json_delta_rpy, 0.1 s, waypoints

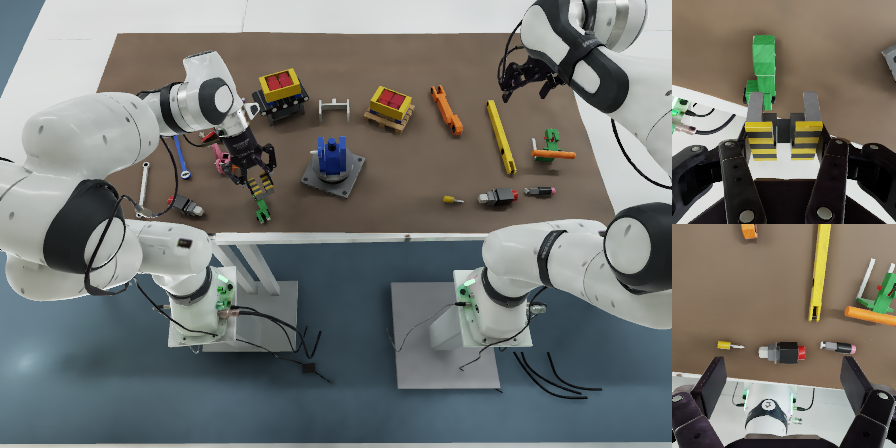R 369 -422 271, 0 1 -100, 12 -99 -1, 88. L 227 226 103, -41 -26 -88, 49 -87 3, 53. Camera -294 6 982, 42 2 -91, 1 -100 -2

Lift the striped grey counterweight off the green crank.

{"right": {"position": {"x": -0.4, "y": -0.2, "z": 0.7}, "rotation": {"roll": 0.0, "pitch": 0.0, "yaw": -0.1}, "grip": 1.00}, "left": {"position": {"x": 50.8, "y": -3.6, "z": -1.7}, "rotation": {"roll": 0.6, "pitch": 1.5, "yaw": 6.0}, "grip": 0.14}}
